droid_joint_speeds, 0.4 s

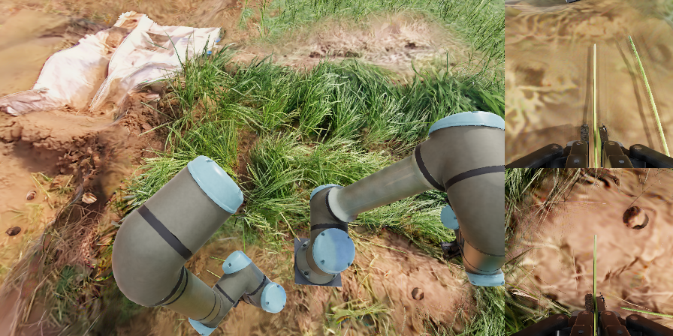R joints -3 -67 122 -146 -102 -88, 50 -779 162, -22 0 -98, 8 100 -2, 5. L joints -38 -65 140 -140 -99 -12, -90 20 77, 14 42 -89, 92 -39 -4, 11. Camera -152 -41 1142, 48 1 -88, 6 -100 1

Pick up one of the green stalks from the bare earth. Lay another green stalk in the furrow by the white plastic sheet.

[0.00, 0.00, 0.00, 0.00, 0.00, 0.00, 1.00, 0.00, 0.02, 0.00, -0.02, 0.00, 0.00, 0.88]
